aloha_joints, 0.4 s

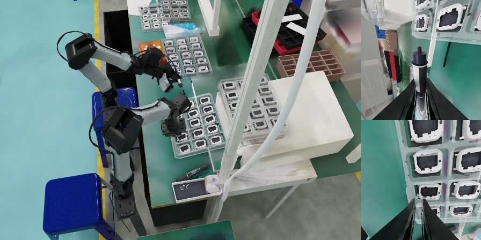R joints 37 100 64 -46 3 -44, 273 -36 48, 15 5 -99, 98 -17 14, 15. L joints 6 71 26 10 11 89, 348 236 103, 82 -10 -56, -57 -7 -82, 19. Camera 124 -696 1204, 13 53 -84, 97 -25 0
[0.109, 1.238, 0.458, 0.172, 0.189, 1.558, 0.19, 0.641, 1.737, 1.117, -0.800, 0.051, -0.766, 0.15]

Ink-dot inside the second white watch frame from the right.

[0.109, 1.238, 0.458, 0.172, 0.189, 1.558, 0.00, 0.644, 1.778, 1.118, -0.800, 0.083, -0.763, 0.15]
